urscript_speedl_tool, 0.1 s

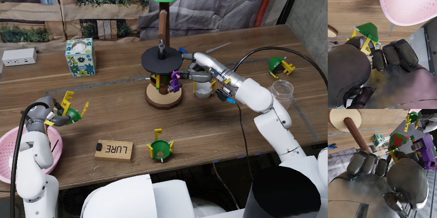R 35 667 687, -87 49 2, -2 1 -100, 8, tips -70 -145 229, -69 -162 229, -35 -137 137, -14 -139 133, 0 -145 126. L -326 782 601, 17 91 38, -75 -13 65, 8, tips -74 150 211, -73 166 211, -43 145 119, -22 148 118, -5 154 112. Camera 968, 0 78 62, 100 0 0

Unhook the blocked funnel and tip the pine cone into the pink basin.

speedl(in_tool([0.000, 0.000, 0.000, 0.00, 0.00, 0.00]), a=5) # right
rq_move(255) # right
set_thumb([0.000, 0.000, 0.000]) # right
set_index([0.000, 0.000, 0.000]) # right
set_middle([0.000, 0.000, 0.000]) # right
set_ring([0.000, 0.000, 0.000]) # right
set_little([0.000, 0.000, 0.000]) # right
speedl(in_tool([-0.070, -0.025, 0.067, -0.19, -0.55, -0.27]), a=5) # left
rq_move(255) # left
set_thumb([0.000, 0.000, 0.000]) # left
set_index([0.000, 0.000, 0.000]) # left
set_middle([0.000, 0.000, 0.000]) # left
set_ring([0.000, 0.000, 0.000]) # left
set_little([0.000, 0.000, 0.000]) # left
